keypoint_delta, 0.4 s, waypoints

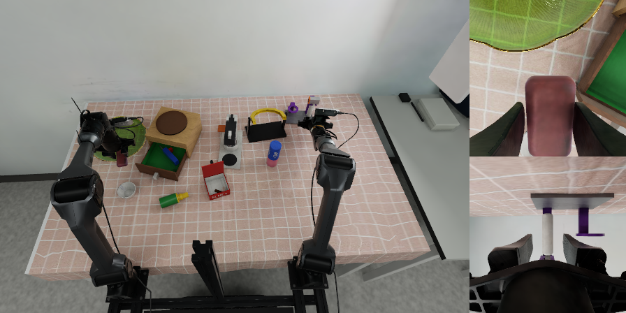R 347 872 789, 8 41 91, -100 0 9, 42. L -428 818 553, -4 99 13, 97 1 23, 38. Camera 950, 0 83 55, 100 0 0

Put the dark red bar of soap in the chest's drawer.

R500500500504500500495500500 L583510528491499498512496527
